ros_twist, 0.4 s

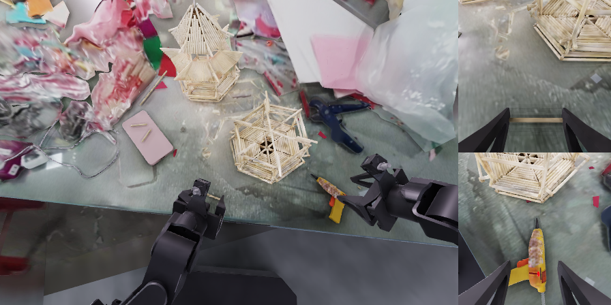R 445 -281 78, 36 45 -82, 78 -63 0, 53. L 426 28 30, 73 -22 -65, -30 -96 -1, 57. Camera 330 -40 551, 37 5 -93, 6 -100 -3

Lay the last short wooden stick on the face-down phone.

right_twist: {linear: {x: 0.000, y: 0.000, z: 0.000}, angular: {x: 0.00, y: 0.00, z: 0.00}}
right_gripper: {position: 0.055}
left_twist: {linear: {x: 0.148, y: 0.213, z: 0.008}, angular: {x: 0.02, y: 0.00, z: 0.54}}
left_gripper: {position: 0.053}
